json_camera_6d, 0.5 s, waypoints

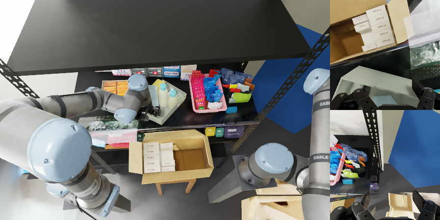R 613 -119 808, -2 2 100, 99 -12 2, 87. L -91 30 1054, 5 45 89, -98 -15 13, 84. Camera 967, -2 -50 -86
{"right": {"position": [0.613, -0.119, 0.808], "rotation": [-0.116, -0.993, 0.019, 0.993, -0.116, 0.020], "gripper": 0.087}, "left": {"position": [-0.091, 0.030, 1.054], "rotation": [-0.197, 0.880, -0.431, -0.979, -0.154, 0.133], "gripper": 0.084}}

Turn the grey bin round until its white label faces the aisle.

{"right": {"position": [0.613, -0.119, 0.808], "rotation": [-0.116, -0.993, 0.019, 0.993, -0.116, 0.020], "gripper": 0.087}, "left": {"position": [-0.121, 0.000, 1.066], "rotation": [-0.571, 0.745, -0.345, -0.818, -0.479, 0.319], "gripper": 0.073}}
